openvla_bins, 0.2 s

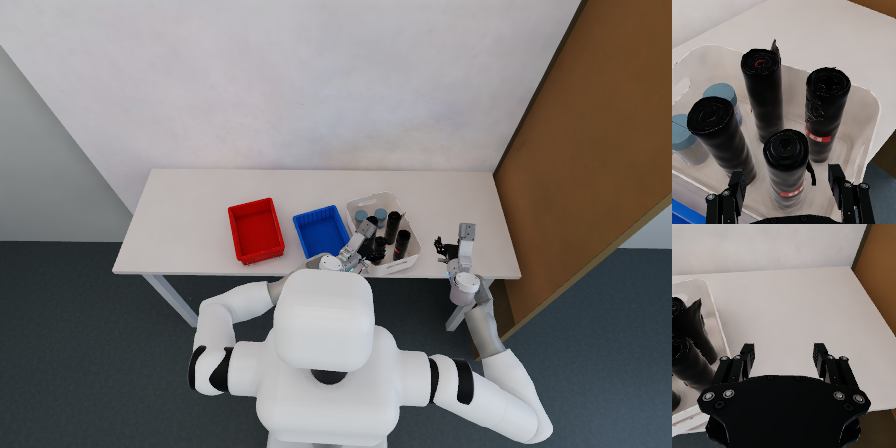R 365 55 1207, 11 -46 88, 99 10 -7, 57. L 128 72 1251, 58 -24 78, 74 56 -38, 68. Camera 1236, 0 -56 -83

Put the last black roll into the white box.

128 128 128 128 128 128 203 114 131 105 128 128 128 241
